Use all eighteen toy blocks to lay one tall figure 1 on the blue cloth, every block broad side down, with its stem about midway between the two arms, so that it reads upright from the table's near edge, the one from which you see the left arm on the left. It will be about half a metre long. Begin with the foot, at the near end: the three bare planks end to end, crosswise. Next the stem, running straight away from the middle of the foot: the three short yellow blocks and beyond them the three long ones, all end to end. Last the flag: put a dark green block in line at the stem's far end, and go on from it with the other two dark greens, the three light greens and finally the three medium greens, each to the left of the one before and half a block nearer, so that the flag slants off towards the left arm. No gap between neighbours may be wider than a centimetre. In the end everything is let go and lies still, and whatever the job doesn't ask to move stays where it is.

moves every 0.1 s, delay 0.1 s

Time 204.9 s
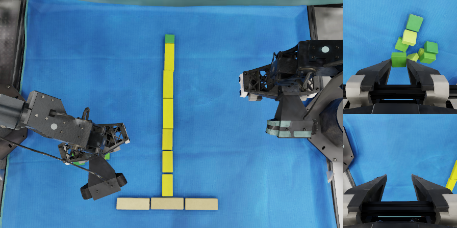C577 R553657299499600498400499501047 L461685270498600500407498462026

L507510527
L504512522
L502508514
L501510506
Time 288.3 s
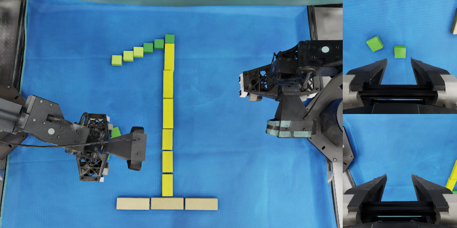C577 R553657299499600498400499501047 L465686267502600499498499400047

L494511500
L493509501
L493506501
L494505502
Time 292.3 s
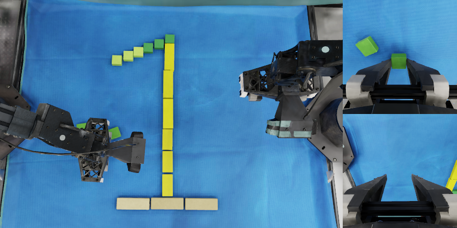C577 R553657299499600498400499501047 L461693268496600500496500400026

L502475533499498497490
L499483537500498497490
L496491539
L495494541500498499490
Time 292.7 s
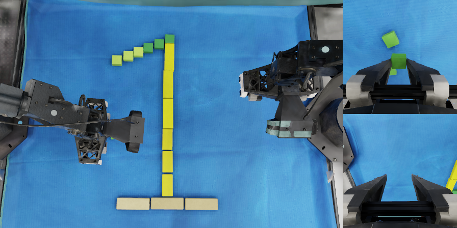C577 R553657299499600498400499501047 L461687280498600500497500400026

L495495543
L494495542
L494496542
L495495542500498499490
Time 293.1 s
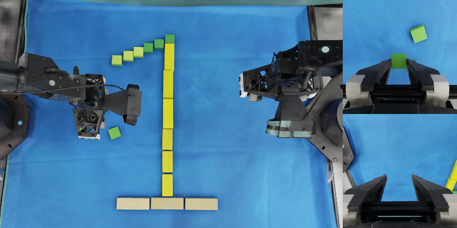C577 R553657299499600498400499501047 L459687295498600499498499400026

L494495542
L495495542
L496495542501498498490
L499495543501497498490
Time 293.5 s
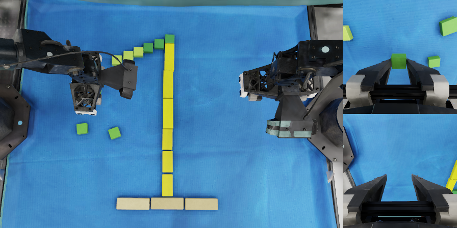C577 R553657299499600498400499501047 L456687309497600499499499400026

L500496544501498498490
L502502542
L505507538501498499490
L507508532
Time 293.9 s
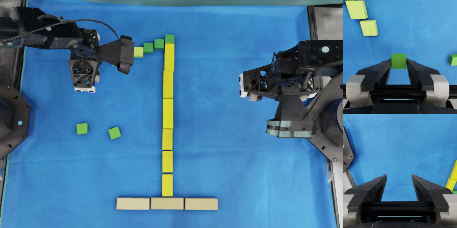C577 R553657299499600498400499501047 L455688323498600499501499400026

L507507527
L506503518
L508504511
L510507507
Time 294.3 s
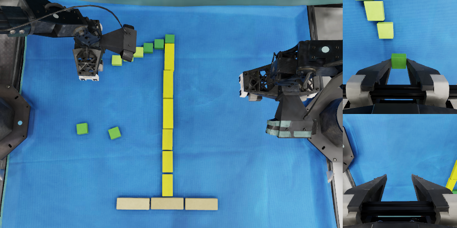C577 R553657299499600498400499501047 L456690329498600499502499400026

L511508506
L510506505
L510505505
L509505505
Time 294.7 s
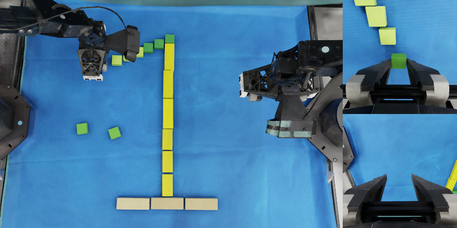C577 R553657299499600498400499501047 L457694330498600499502499400026

L509505504
L509504504
L508501503
L507499503
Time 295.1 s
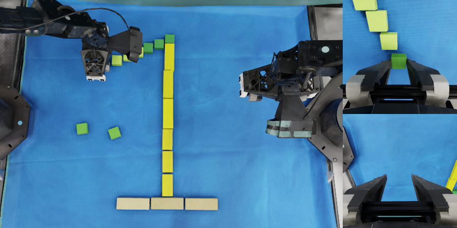C577 R553657299499600498400499501047 L458696331498600499502499400026

L506498502
L505497502
L505497502
L505497502
L504498501
L503499500
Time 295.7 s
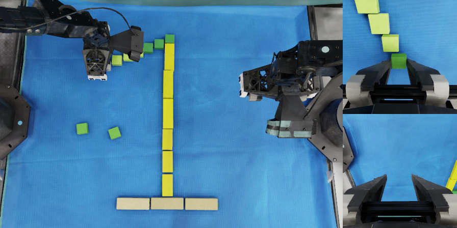C577 R553657299499600498400499501047 L459696331499600499502499400026

L502499500
L501499501
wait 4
L500502499
L501505499
L500505499500500500522
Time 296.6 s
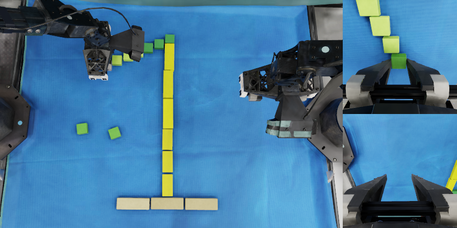C577 R553657299499600498400499501047 L460696332499600500502500400026

L499504498500500501522
L498502499500500501515
L498503498
L498503498
